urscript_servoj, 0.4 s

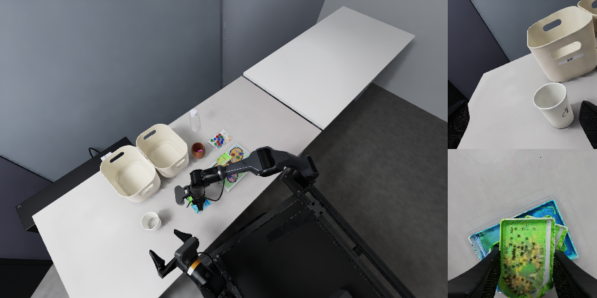R joints 65 137 -117 1 64 -3, 275 140 51, 8 13 -99, 86 -51 0, 47. L joints -8 6 -4 33 17 -4, 180 337 198, 97 18 -18, 8 -87 -48, 100. Camera -7 246 972, 36 -36 -86, -70 -72 1
servoj([1.1280, 2.3927, -2.0433, 0.0236, 1.1205, -0.0570]) # right
rq_move(135) # right
servoj([-0.1458, 0.1000, -0.0770, 0.5812, 0.3039, -0.0667]) # left
rq_move(0) # left

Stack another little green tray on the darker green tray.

servoj([1.1276, 2.4068, -2.0189, 0.0200, 1.0841, -0.0561]) # right
rq_move(151) # right
